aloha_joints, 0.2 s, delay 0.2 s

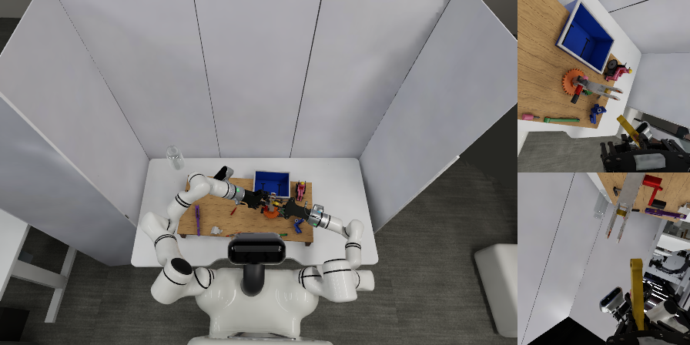R joints 5 107 -83 -66 -52 -86 233, 324 -84 377, 30 94 16, -86 34 -38, 13. L joints -51 -95 96 94 99 81 -255, 342 -37 357, 9 -72 -69, 36 -62 70, 22. Camera -162 13 1510, 48 -2 -87, -1 -100 2
[-0.894, -1.651, 1.668, 1.648, 1.727, 1.405, -4.450, 0.36, 0.093, 1.869, -1.454, -1.154, -0.914, -1.509, 4.064, 0.22]

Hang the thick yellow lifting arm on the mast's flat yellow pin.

[-0.752, -1.673, 1.711, 1.648, 1.778, 1.309, -4.052, 0.35, 0.349, 1.708, -1.494, -1.002, -0.884, -1.463, 4.407, 0.00]
